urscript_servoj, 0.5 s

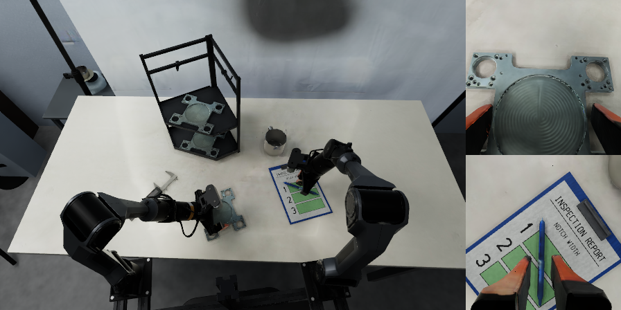R joints -9 101 -55 21 49 -86, 313 -252 69, 8 26 -96, 93 -37 -2, 23. L joints -44 98 -26 52 -19 -30, 209 31 14, 21 -59 -78, -92 -38 4, 99. Camera -102 -38 920, 52 2 -86, 2 -100 -2
servoj([-0.1547, 1.7671, -0.9680, 0.3596, 0.8471, -1.5020]) # right
rq_move(195) # right
servoj([-0.7731, 1.7067, -0.4554, 0.9001, -0.3374, -0.5261]) # left
rq_move(3) # left

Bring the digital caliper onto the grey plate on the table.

rq_move(194) # right
servoj([-0.8048, 1.5097, -0.4473, 1.2043, -0.1884, -0.7794]) # left
rq_move(0) # left
